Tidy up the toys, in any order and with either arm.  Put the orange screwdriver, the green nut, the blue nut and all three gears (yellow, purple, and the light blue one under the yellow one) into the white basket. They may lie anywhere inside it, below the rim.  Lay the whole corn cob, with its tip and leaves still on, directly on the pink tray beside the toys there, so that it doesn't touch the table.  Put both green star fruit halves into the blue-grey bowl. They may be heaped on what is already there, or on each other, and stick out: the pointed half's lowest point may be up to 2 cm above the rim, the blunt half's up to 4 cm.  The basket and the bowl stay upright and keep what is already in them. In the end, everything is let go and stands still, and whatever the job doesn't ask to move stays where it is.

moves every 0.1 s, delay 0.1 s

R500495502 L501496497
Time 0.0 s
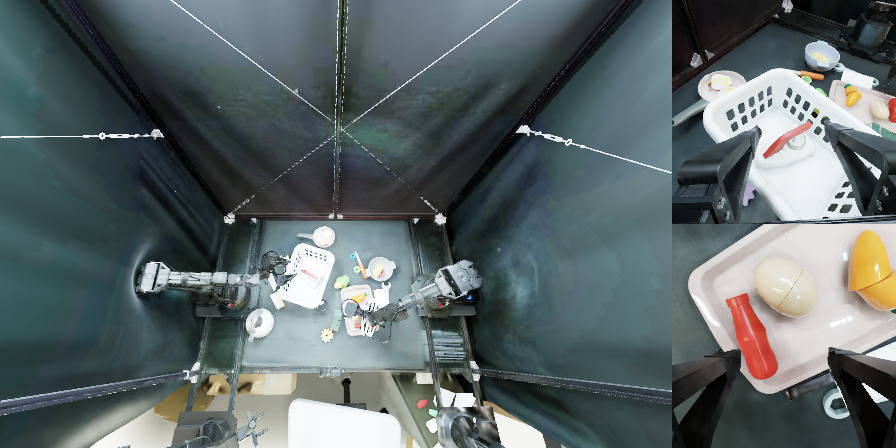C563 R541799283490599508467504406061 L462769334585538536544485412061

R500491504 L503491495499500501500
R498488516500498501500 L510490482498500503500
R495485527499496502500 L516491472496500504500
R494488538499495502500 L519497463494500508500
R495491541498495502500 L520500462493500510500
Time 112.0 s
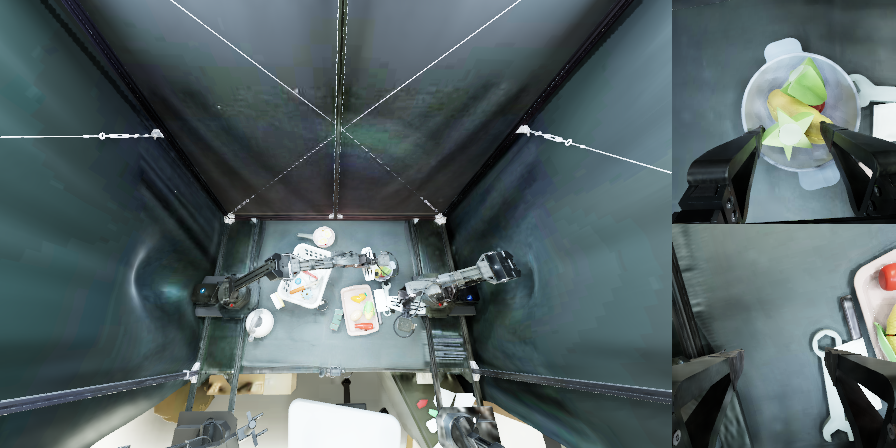C563 R578785285506596472597488477056 L559803344559580510506508401053

L501497500
L501496501
L501496500
L501496501
L501496500
L501496501
L501496501
L501496500
L501496501
L501496500
L501496500
L501496501
L501496501
L501496500
L501496501
L502495500
L501496501
L501496500
L501496501
L501496500
L501496501
L501496500
L501496500
L501496500
L501496500
L501496500
L501496500
L501496500
L498492500
L495488499
L487478498498497499500
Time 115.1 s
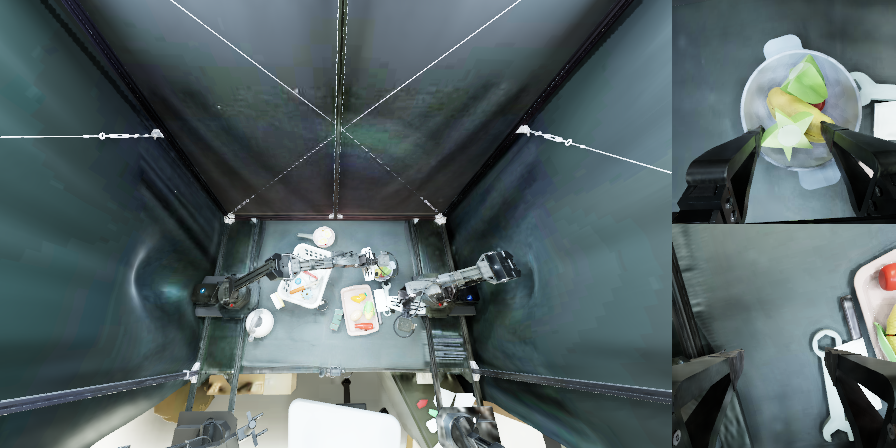C563 R578785285506596472597488477056 L559804344558581510506508401053

L481468497496495499500
L477458496493491498500
L474457497490488498500
L470462498488486498500
L468466501487484499500
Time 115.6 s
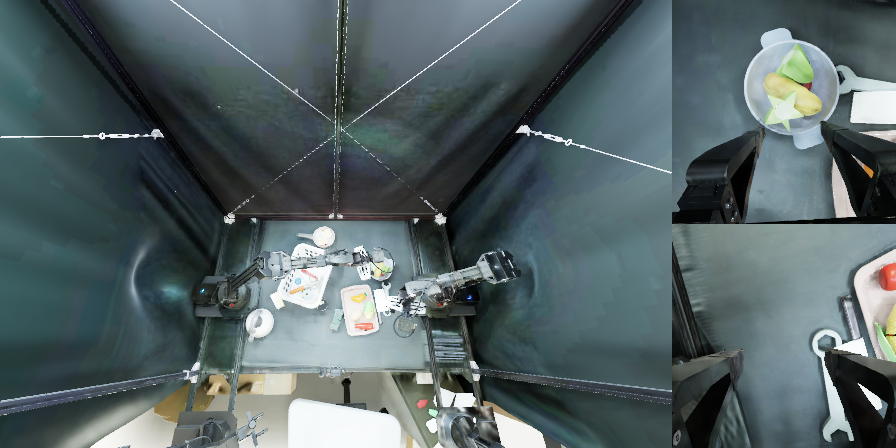C563 R578785285506596472597488477056 L550793342557582509518499402053

L466469502486483499500
L465472506486482499500
L463476507486481500500
L462478507487481500500
L461482506487482500500
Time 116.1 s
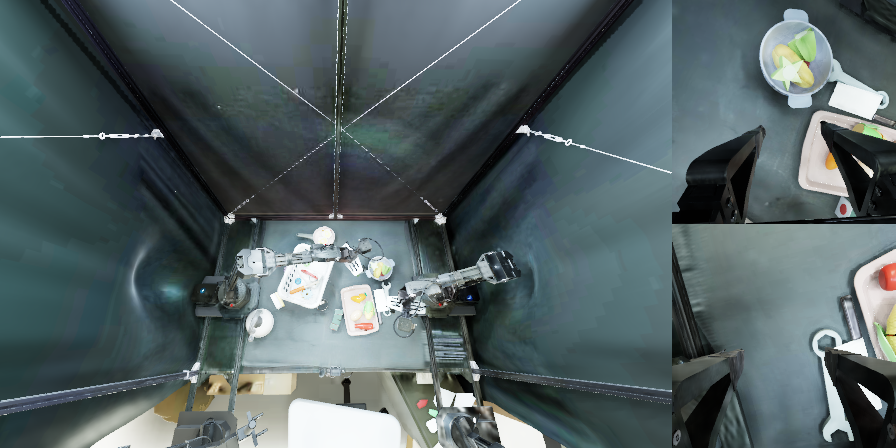C563 R578785285506596472597488477056 L536783341555583506543478413053

L460484506486482500500
L460487506486482501507
L459490507486482501507
L459493507487482501505
L459496507487481502500
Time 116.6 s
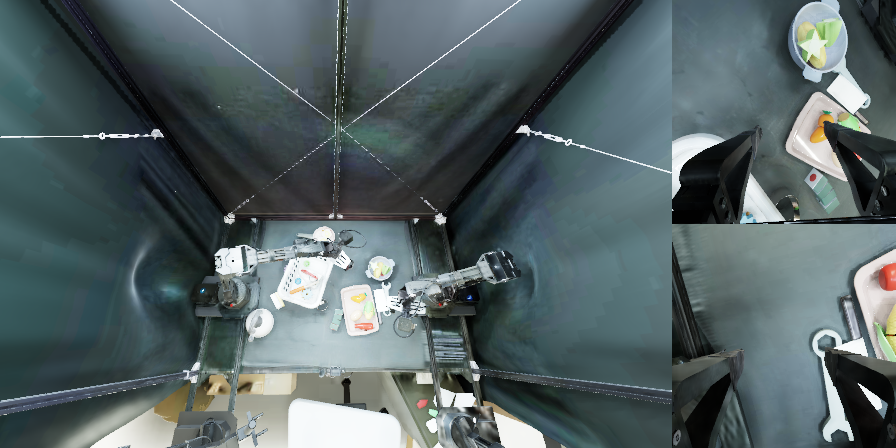C563 R578785285506596472597488477056 L519778342553585503565462434060

L459497508487481502500
L459499507487481502500
L458501507487481502500
L458501507487481502500
L459501506487482503500
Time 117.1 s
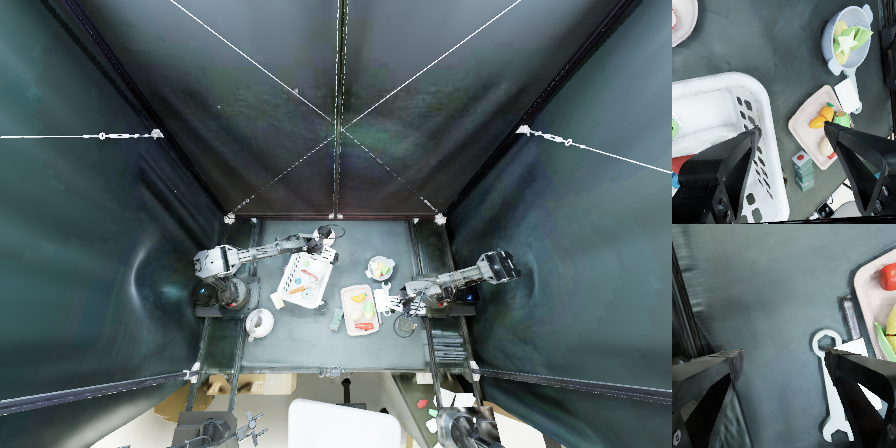C563 R578785285506596472597488477056 L502776343551586501581452465061

L459502507487482503500
L459503506487481504500
L459504506487481504500
L458505505487481504500
L458505505487481504500
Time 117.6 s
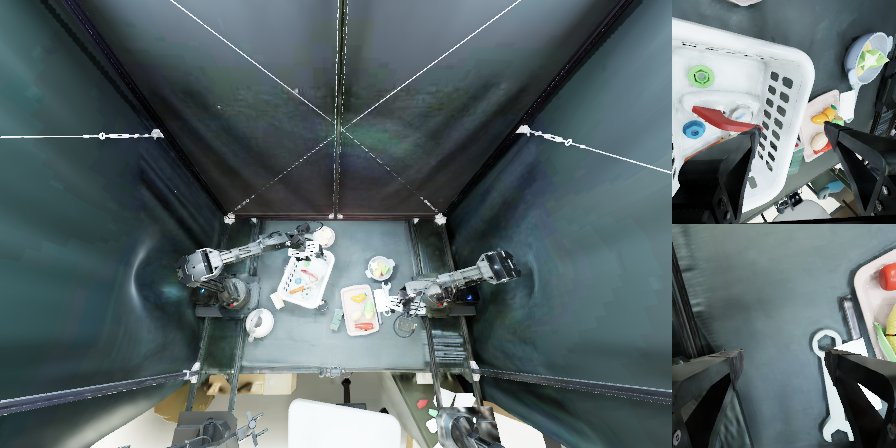C563 R578785285506596472597488477056 L485774345549587499587451499061

L459504505487481504500
L459505505486481505500
L459507504486481505500
L458507504487480505500
L459509504487481505500
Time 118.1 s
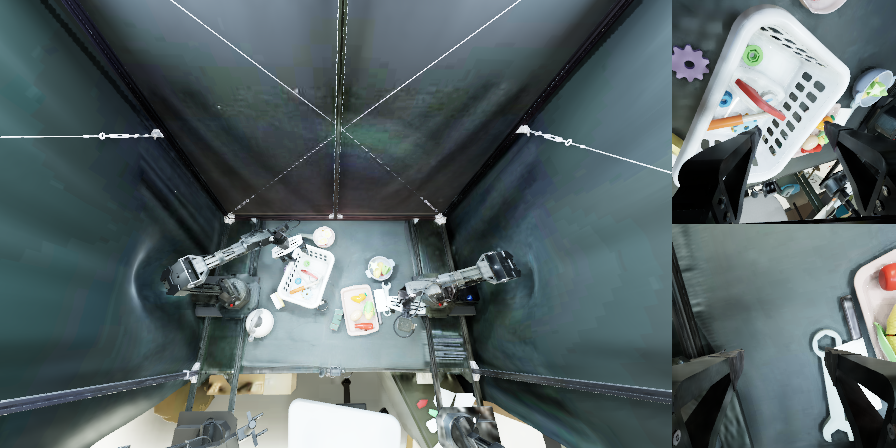C563 R578785285506596472597488477056 L468773346546589497584457533061

L459510504487481505500
L459514503486480506500
L460516502486480506500
L463521501486480505500
L465526500486480505500
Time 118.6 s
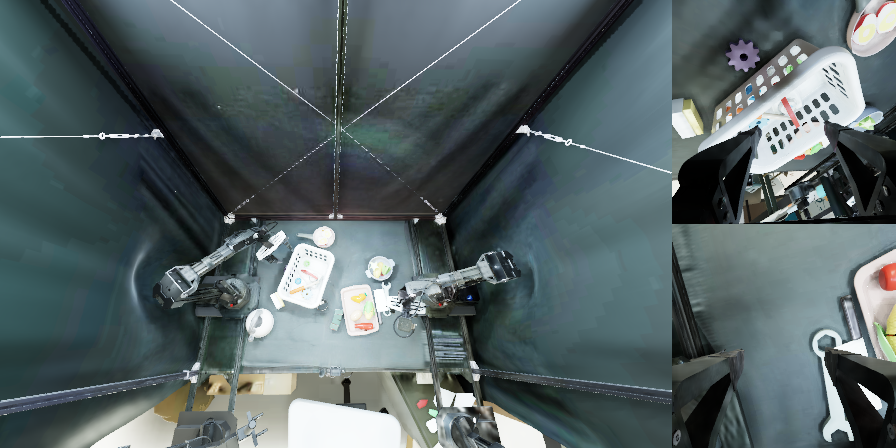C563 R578785285506596472597488477056 L451776348543590495571469563061

L471532498486480506500
L477537497486480506500
L486543495486480506500
L493547494486480506500
L501546492488484505500
